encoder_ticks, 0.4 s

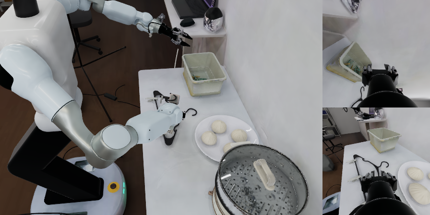R joints -7 56 -55 77 51 -20 -20, 543 38 66, 27 69 -67, 92 -39 -2, 32. L joints 21 -18 31 -73 -139 25 22, 653 396 276, 82 -52 -25, 3 -38 92, 63. Camera 357 -862 974, 8 72 -69, 99 -11 0
1974,2691,1418,2921,2625,1817,1822,32,2286,1845,2396,1222,472,2332,2293,63

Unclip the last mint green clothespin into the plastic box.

1980,2664,1442,2962,2624,1786,1818,32,2286,1845,2397,1223,472,2332,2293,64
